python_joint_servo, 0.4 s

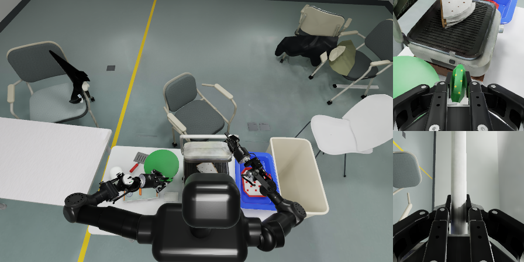R joints 30 -29 55 97 -38 -9 -5, 512 -124 420, 85 53 -1, 2 0 100, 21. L joints -40 69 -20 -111 -55 8 24, 295 193 236, 32 -68 -67, -91 -42 0, 22. Camera -135 25 1423, 55 2 -84, 7 -100 2
right.servo_j([0.517, -0.513, 0.964, 1.686, -0.657, -0.152, -0.082])
right.gripper.move(0.021)
left.servo_j([-0.698, 1.210, -0.355, -1.929, -0.956, 0.147, 0.427])
left.gripper.move(0.022)

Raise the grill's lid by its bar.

right.servo_j([0.719, -0.397, 0.943, 1.488, -0.632, -0.221, -0.235])
right.gripper.move(0.000)
left.gripper.move(0.018)
